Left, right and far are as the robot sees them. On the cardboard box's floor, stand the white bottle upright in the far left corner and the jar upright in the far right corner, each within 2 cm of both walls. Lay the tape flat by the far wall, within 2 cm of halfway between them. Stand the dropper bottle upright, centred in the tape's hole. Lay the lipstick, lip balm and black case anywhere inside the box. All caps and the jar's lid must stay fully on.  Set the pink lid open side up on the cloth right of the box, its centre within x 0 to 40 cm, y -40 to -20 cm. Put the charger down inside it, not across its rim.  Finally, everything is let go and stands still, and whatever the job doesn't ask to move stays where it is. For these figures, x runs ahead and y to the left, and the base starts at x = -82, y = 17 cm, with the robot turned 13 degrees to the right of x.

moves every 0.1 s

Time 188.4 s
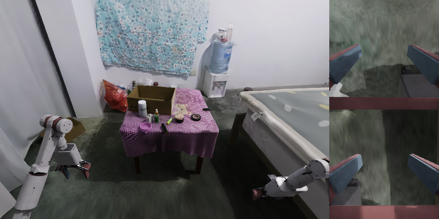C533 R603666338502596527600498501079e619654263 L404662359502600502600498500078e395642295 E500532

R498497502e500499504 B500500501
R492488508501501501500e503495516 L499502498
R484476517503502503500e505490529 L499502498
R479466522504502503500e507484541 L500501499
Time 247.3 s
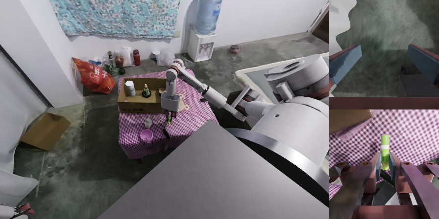C552 R506682374501600500595499468014e581637354 L346709260500600503575498566078e395648188 E458551

R497449503
R491452515500503501490
R486457526500505501490
R484462532501506500490
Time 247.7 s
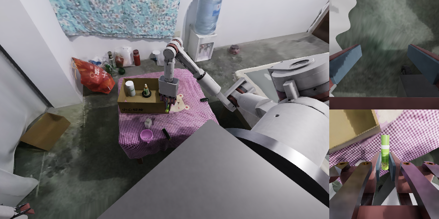C552 R502663381500600500593500463014e571630363 L346709260500600503575498566078e395648188 E458551

R481465536501508500490
R481466536500508501490
R481466536500508501490
R482466536500508500490
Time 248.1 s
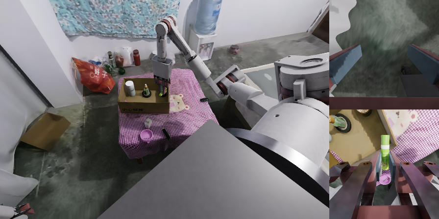C552 R494648397500600500588500452014e559621372 L346709260500600503575498566078e395648188 E458551

R482467535500508500490
R486474527501506501490
R490480519501504501490
R495490510e487493502
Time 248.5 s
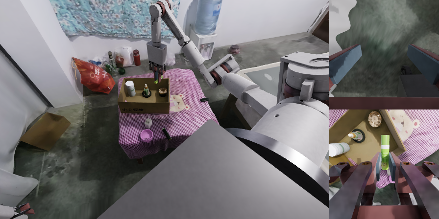C552 R489639407499600501583501445014e551612378 L346709260500600503575498566078e395648188 E458551

R498497502e492499498
hold
hold
hold
R498511501e501503498
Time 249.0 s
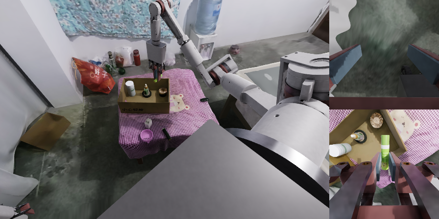C552 R489639408499600501583501444014e550613377 L346709260500600503575498566078e395648188 E458551

R495540504e508514491
R495573504e516526483
R499595500e522533477
R506600496e524532474
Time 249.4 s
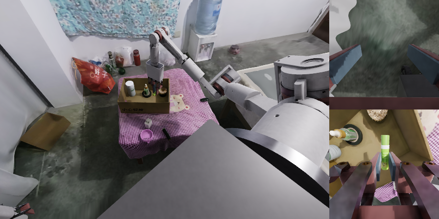C552 R486671410498600501583502444014e557623370 L346709260500600503575498566078e395648188 E458551

R511586492e522526477
R511555492e515516485
R506522495e506506494
R501503499
